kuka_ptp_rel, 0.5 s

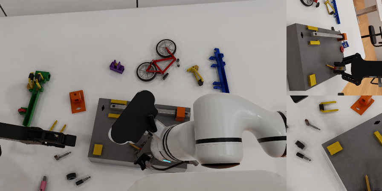R joints 51 108 -142 -99 36 75 38, 274 16 70, 23 27 -94, 77 -64 0, 18. L joints -57 -66 20 -51 155 82 -111, 275 165 183, -10 -87 -49, -25 -45 86, 62. Camera 87 33 753, 42 -4 -91, -10 -100 0

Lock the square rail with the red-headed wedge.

R: PTP_REL {A1 -0.24, A2 0.42, A3 -0.24, A4 0.98, A5 -0.34, A6 -0.65, A7 -0.26}
R: GRIP(0.0)
